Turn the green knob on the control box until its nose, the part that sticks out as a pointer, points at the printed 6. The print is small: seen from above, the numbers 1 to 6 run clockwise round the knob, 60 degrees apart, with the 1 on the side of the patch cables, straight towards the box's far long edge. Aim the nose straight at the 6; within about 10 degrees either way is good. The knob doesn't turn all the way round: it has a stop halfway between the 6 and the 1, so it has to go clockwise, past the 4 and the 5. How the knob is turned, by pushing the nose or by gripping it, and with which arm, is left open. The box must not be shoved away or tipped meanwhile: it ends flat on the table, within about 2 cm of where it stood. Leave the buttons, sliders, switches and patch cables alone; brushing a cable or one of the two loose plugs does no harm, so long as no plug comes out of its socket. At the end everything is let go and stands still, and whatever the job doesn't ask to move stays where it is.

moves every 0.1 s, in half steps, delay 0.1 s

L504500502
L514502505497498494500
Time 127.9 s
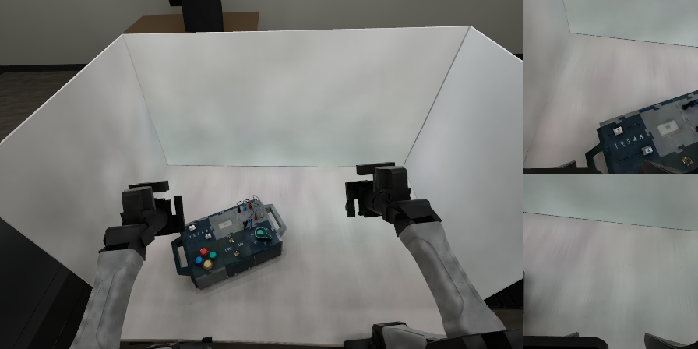C547 R569660366492566574599500511073 L425662353494566575599497510074

L527504510491496485500
L547510516486494477500
L568524522476492470500
L584530525471488465500
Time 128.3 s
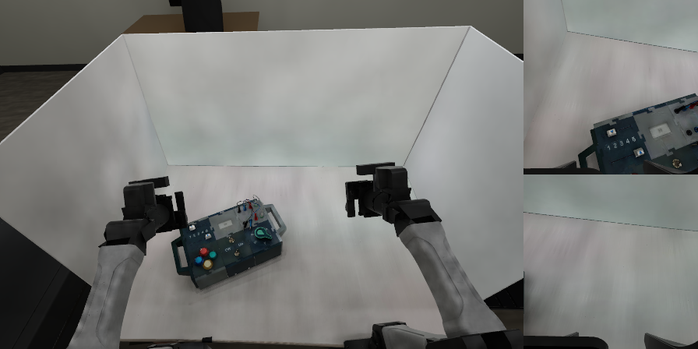C547 R569660366492566574599500511073 L429660354497568573599491512074

L596530526467482461500
L606530525465476459500
L614532524461470459500
L621536520459466462500
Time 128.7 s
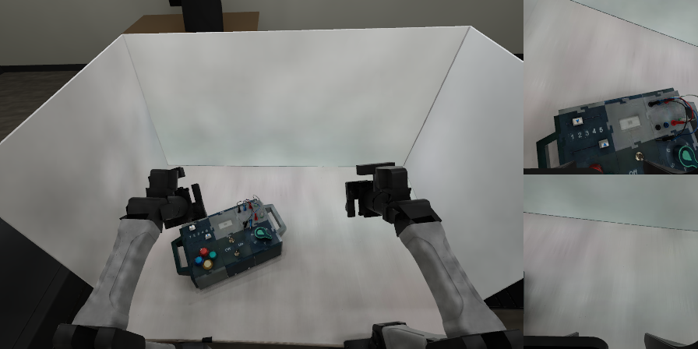C547 R569660366492566574599500511073 L444663358506579560595477521074

L625538516457464466500
L628542511454460470500
L626544504456458474500
L622548500457456480500
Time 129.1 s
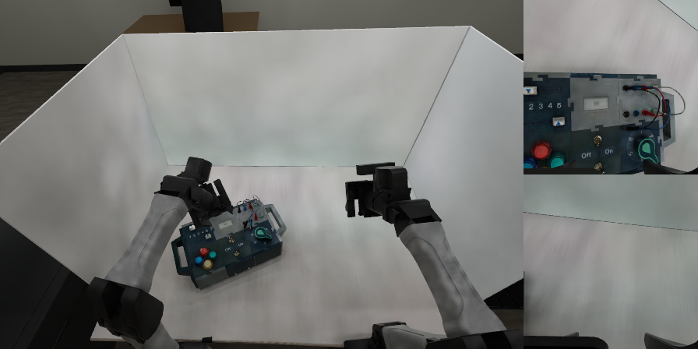C547 R569660366492566574599500511073 L464668360512590542586470540074

L617550494457456486500
L607550491461458491500
L595550488464460495500
L583548487468464499500
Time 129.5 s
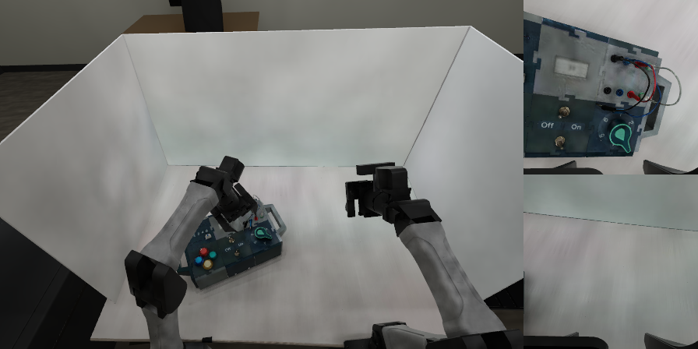C547 R569660366492566574599500511073 L483673358512596525575475561074

L569544486474468502500
L553540488478474502500
L535534491484480503500
L518528496490488503500
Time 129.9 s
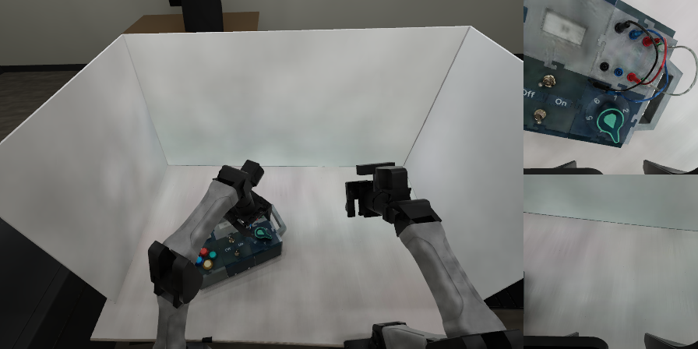C547 R569660366492566574599500511073 L493677356510598515566482573074

L510524497492492503500
L506524497492496503500
L506522495492498503500
L506524495492500505500
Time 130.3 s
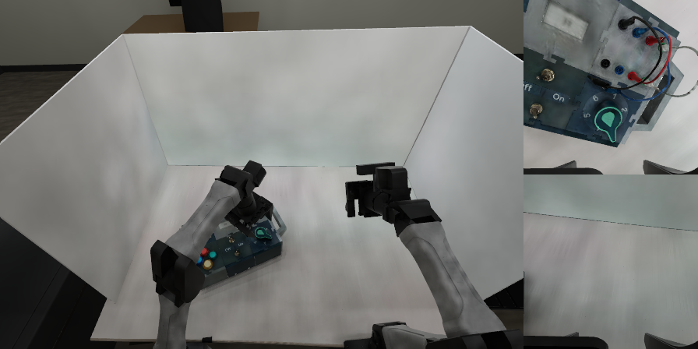C547 R569660366492566574599500511073 L494677357510598515563482576074

L504524494492500505500
L504522496494500503500
L502514496
L500506496
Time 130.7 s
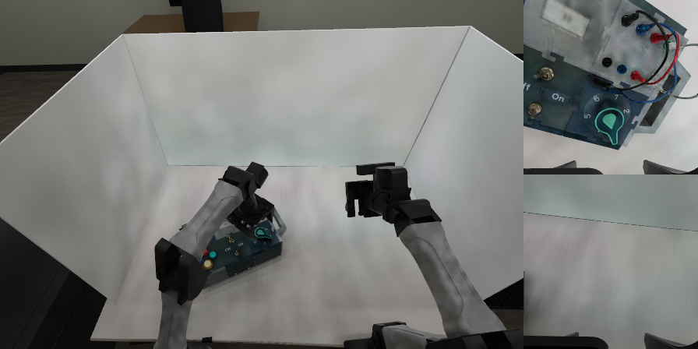C547 R569660366492566574599500511073 L495679356509599512563485576074

L500506496
L498504496
L498504498
L498504498
L498504498
L498504498
L498504498
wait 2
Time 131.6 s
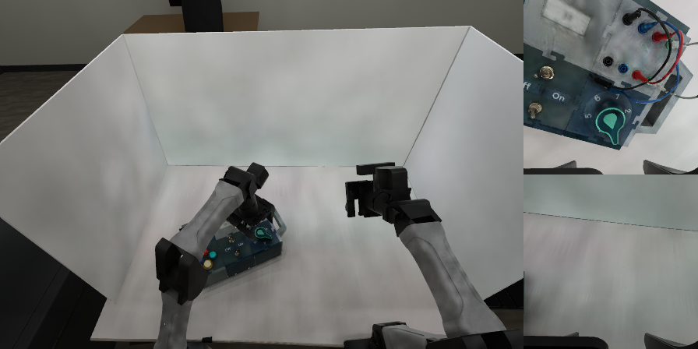C547 R569660366492566574599500511073 L495680356508599511563486576074

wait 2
L495532514498498502500
L485592537496494504500
L478616544494492505500
L474588528492494505500
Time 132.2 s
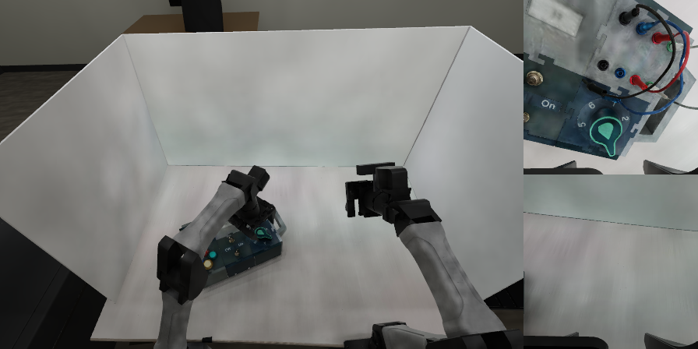C547 R569660366492566574599500511073 L496688359508599511563486577074

L477538514496496504500
L491496513
L490490521508500499500
L489492515
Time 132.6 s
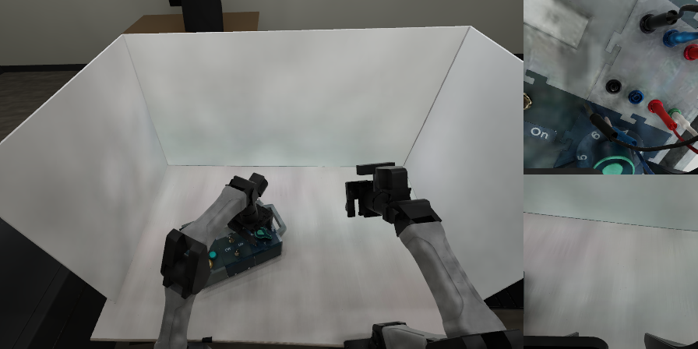C547 R569660366492566574599500511073 L494696359506600506561492579074

L491492515
L491492515
L493492515
L491492515
L491492515
L493492513
L493492513
L495492510
L497492508
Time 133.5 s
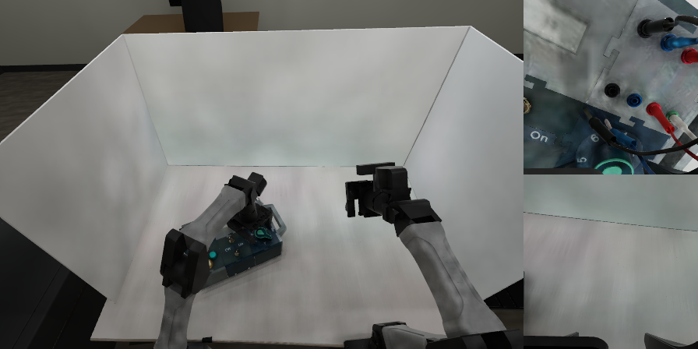C547 R569660366492566574599500511073 L493696360506600507561491578074

L498492506
L500492506
L502492502
L504494500
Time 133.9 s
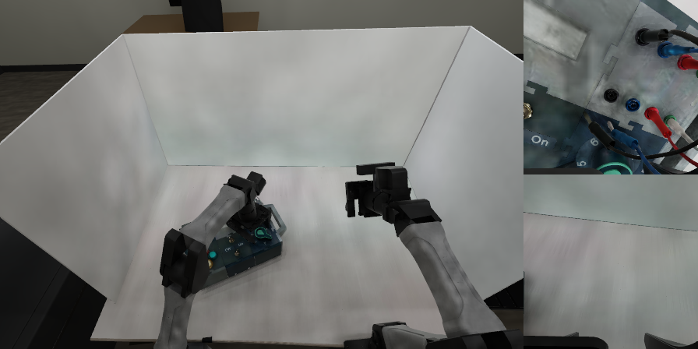C547 R569660366492566574599500511073 L492696361505600508561490578074

L506496497
L506496497
L506496497
L506496497
L504496496
L504496498
L502496498
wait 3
L502498500500498500494
L502496500500498500494
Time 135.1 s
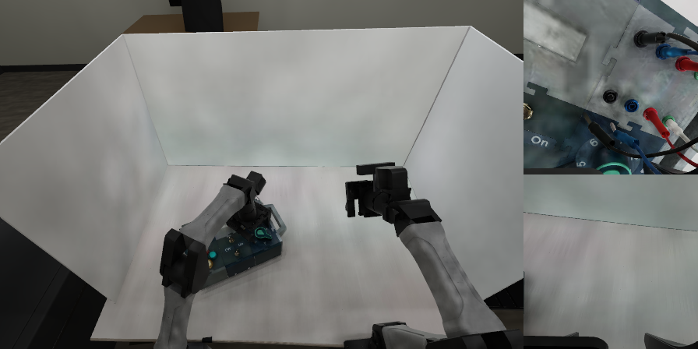C547 R569660366492566574599500511073 L492696362505600509561490578071

L500496500500498500488
L500498500500500500488
L498500498498500500488
L498500498498500500488
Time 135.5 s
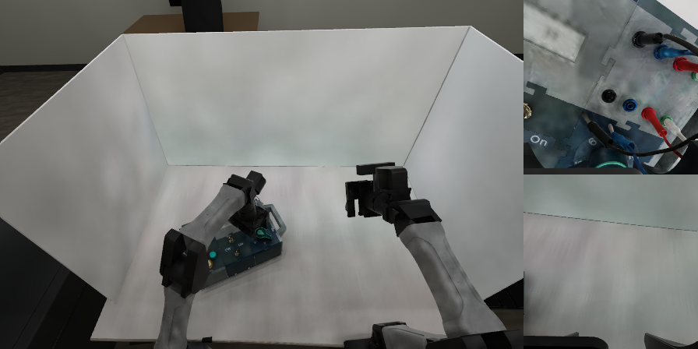C547 R569660366492566574599500511073 L492695362505599509561490579051

L500500498500526502488
L502500500504552504488
L502500500505592508494
L500500502509622511490
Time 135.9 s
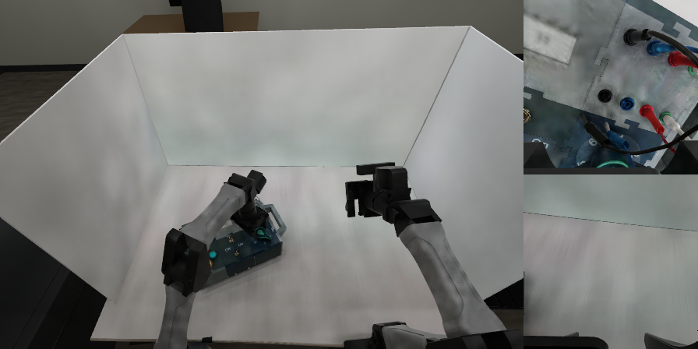C547 R569660366492566574599500511073 L492695361505600508570491571041

L502500502511644513494
L500500502513654513494
L500500502513658513494
L500500502513658513504
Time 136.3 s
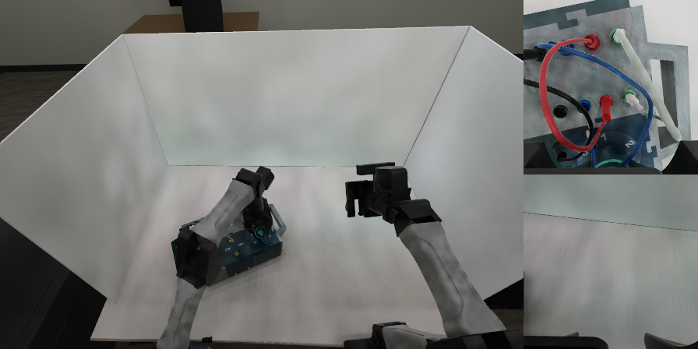C547 R569660366492566574599500511073 L491695361504600508599495513040

L500502502513660515500
L500502502511660517500
L498502502511660517500
L500502504510662519500
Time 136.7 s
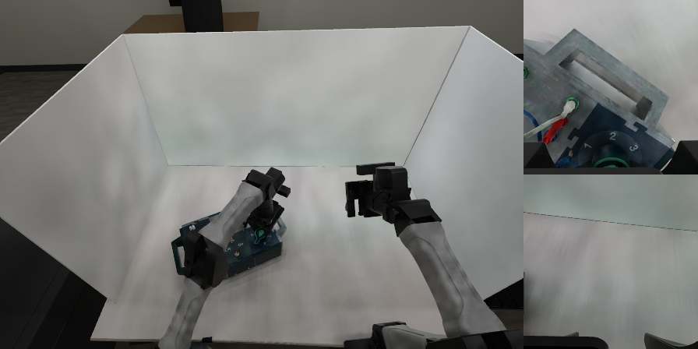C547 R569660366492566574599500511073 L491695362507599508581499442040

L498504502512662521500
L498504502514662521500
L498502502512644521500
L496502502510626521500
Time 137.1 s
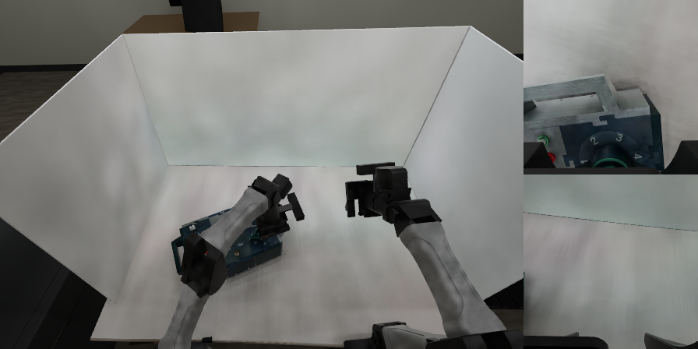C547 R569660367492566574599500511073 L491695362509599508519506402041

L496502504509586517500
L496502504507552513500
L496502504505528508500
L496502504505518508500
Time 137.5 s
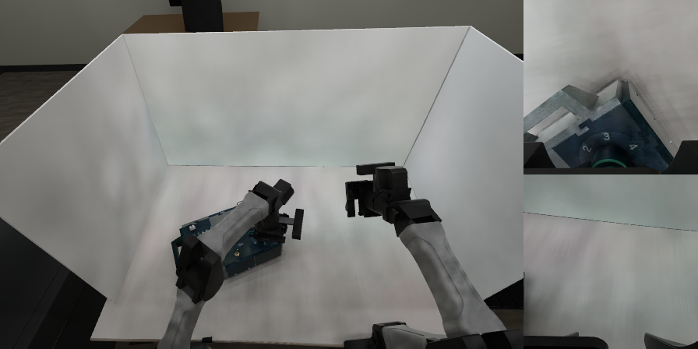C547 R569660367492566574599500511073 L491695362508599507479508403041

L496502504505512506500
L496502504505510506500
L496502504505508506500
L496502504503504506500
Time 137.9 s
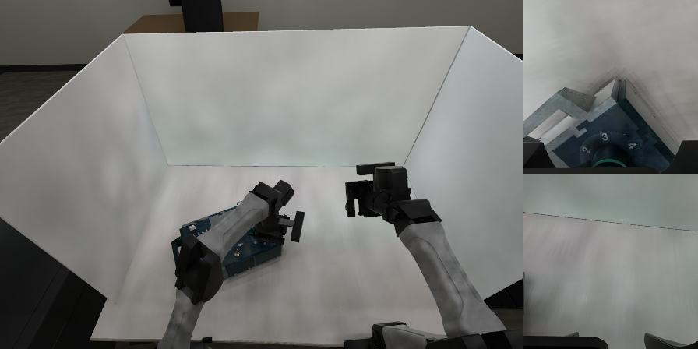C547 R569660367492566574599500511073 L491695362507599507473509404041

L496502504
L498502504
L498502502
L496502502
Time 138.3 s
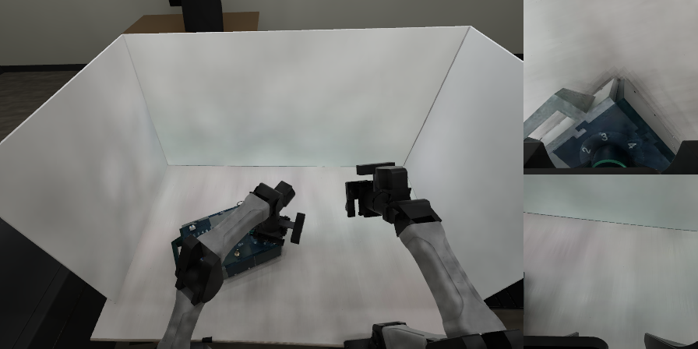C547 R569660367492566574599500511073 L491695362506600508471509405041

L498502502
L498502502
L498500502500498500524
L498498502500498500524
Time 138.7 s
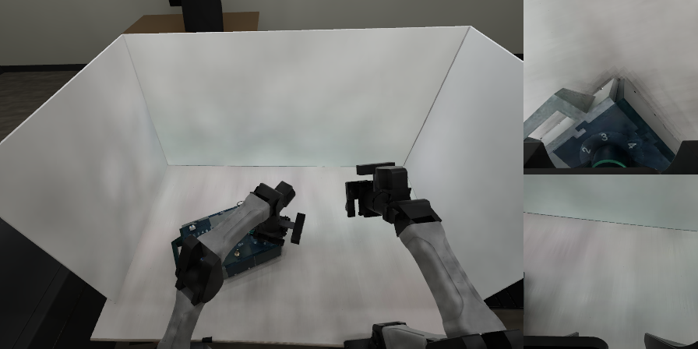C547 R569660367492566574599500511073 L491695362505599508471510405045

L498450496504498494521
L503404484507498489500
L513364469512500481507
L522340458518500473506
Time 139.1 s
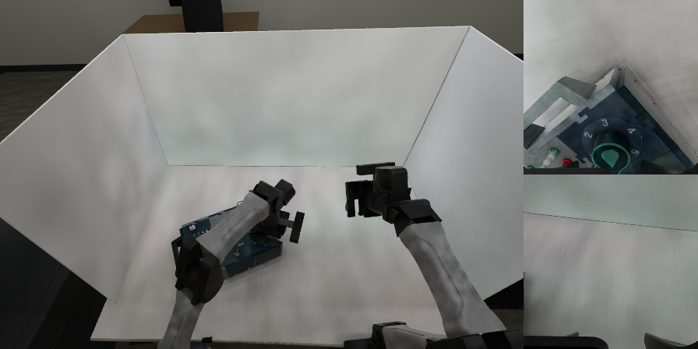C547 R569660367492566574599500511073 L489686363502599513471513405071

L523382460512500477500
L520438472503500482500
L514488481495498490500
L509510483489498493500
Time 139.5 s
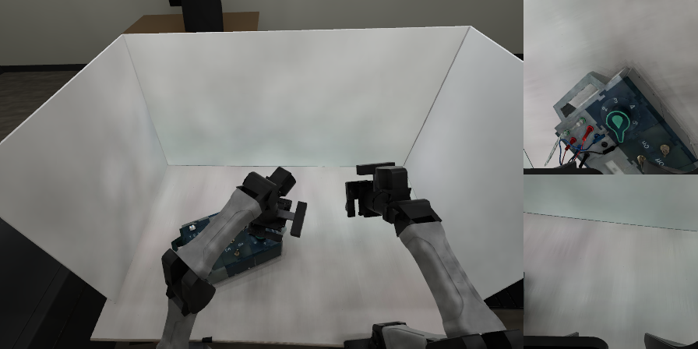C547 R569660367492566574599500511073 L491670360510597523471525408074

L509510483489498493500
L509510483489498493500
L509508483489500493500
L509508487490500495500
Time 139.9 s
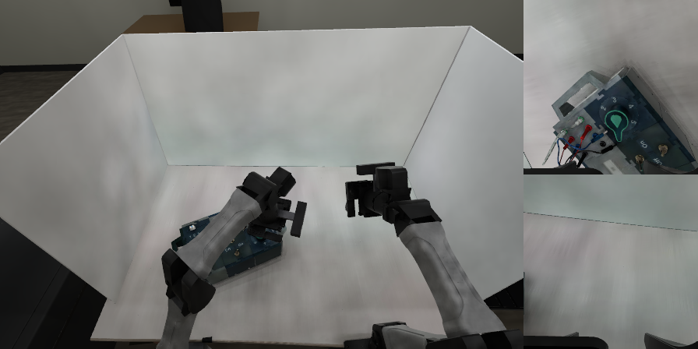C547 R569660367492566574599500511073 L491670359510597522473524407074

L509506493494502496500
L508504499
L504502500
L502502502
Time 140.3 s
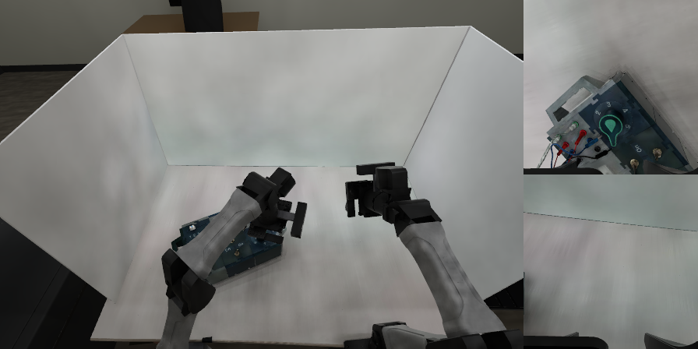C547 R569660367492566574599500511073 L491671357512597519473522406074

L502502504
L502502504
L500500504
L500500504
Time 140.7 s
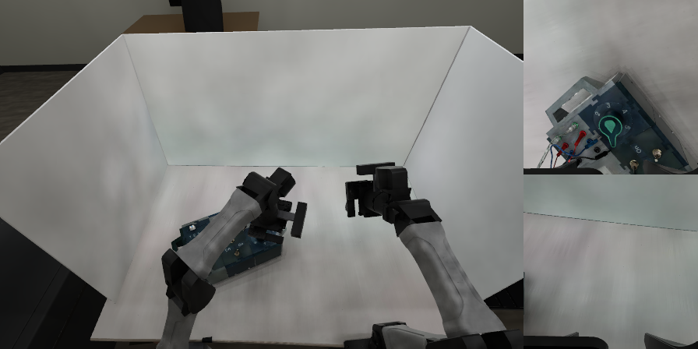C547 R569660367492566574599500511073 L492671357512597519473522406074

hold
hold
hold
hold
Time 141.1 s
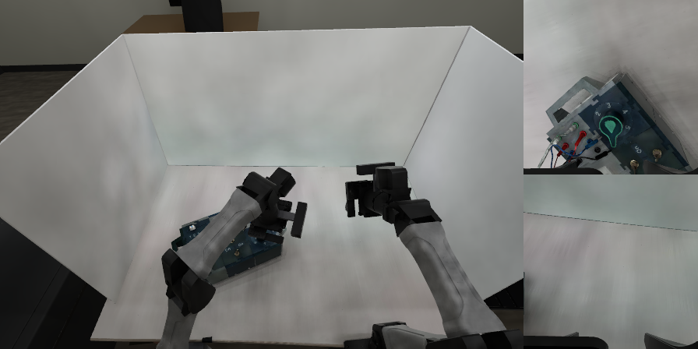C547 R569660367492566574599500511073 L492671357512597519473522406074

hold
hold
hold
hold
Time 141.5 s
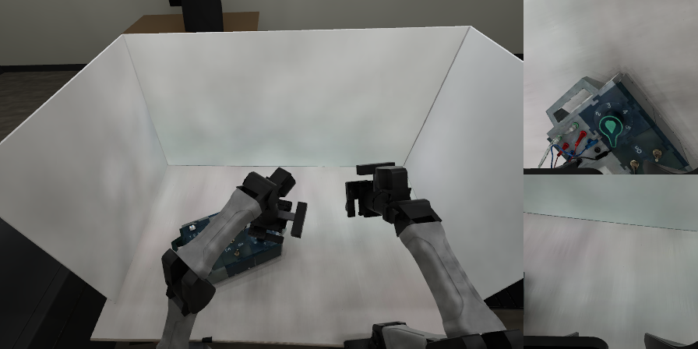C547 R569660367492566574599500511073 L492671357512597519473522406074

done
